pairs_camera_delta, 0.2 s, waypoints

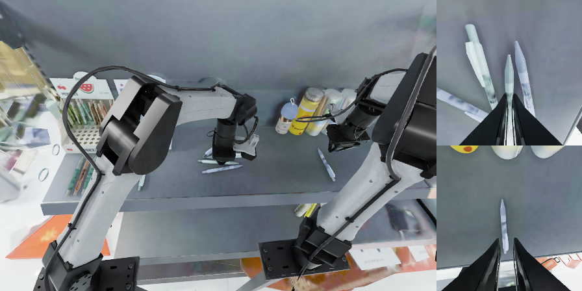R 377 8 670, 1 54 84, 100 -8 4, 21. L 11 49 679, -7 63 77, -2 77 -64, 9. Camera 565, 5 -63 -77

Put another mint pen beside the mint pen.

R: position x=-32 y=-14 z=-16 rotation rx=+2.2 ry=-5.6 rz=-7.7 grip=+7 | L: position x=-5 y=-33 z=-32 rotation rx=+3.7 ry=+0.4 rz=-4.3 grip=-9
